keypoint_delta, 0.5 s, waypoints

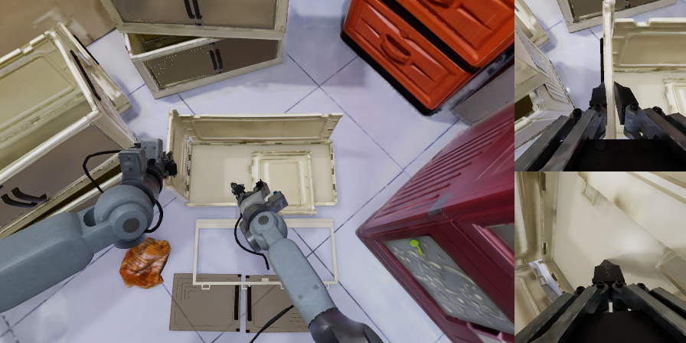R -86 1001 241, -39 72 58, 40 70 -60, 0. L -235 762 266, -1 77 64, 100 0 1, 11. Camera 1016, 0 96 27, 100 0 0

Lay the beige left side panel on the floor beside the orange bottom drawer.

R507513490506507494506506493 L501489501489498501511498502
